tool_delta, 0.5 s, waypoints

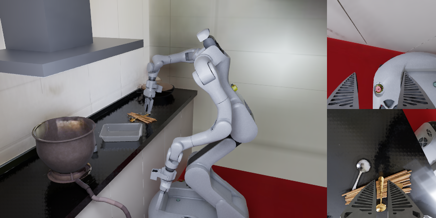R -122 775 2090, -15 98 -9, 55 1 -84, 29. L -27 1117 1441, -26 97 4, 17 1 98, 119. Base. Camera 832, 0 34 94, 100 0 0

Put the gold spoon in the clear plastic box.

R502497520499500500499 L500500500 B500500500
